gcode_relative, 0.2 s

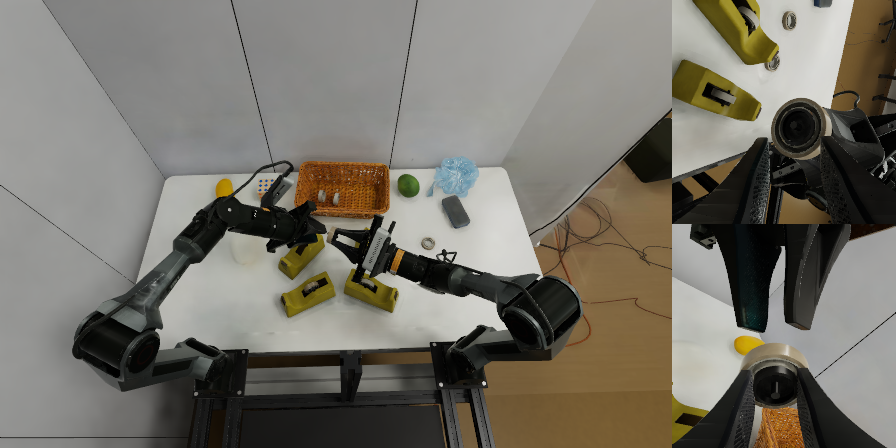R 236 -11 268, 46 89 -2, 64 -32 70, 23. L 240 40 290, 17 -74 -66, 18 -63 75, 29. Camera -154 -1 974, 52 0 -86, -4 -100 -2

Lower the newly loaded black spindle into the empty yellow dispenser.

T1 G91 G1 X10.4 Y5.6 Z-4.8 A0.1 B0.4 C-1.9 S0.0
T2 G91 G1 X4.8 Y5.4 Z1.2 A11.1 B-11.2 C-7.5 S27.8
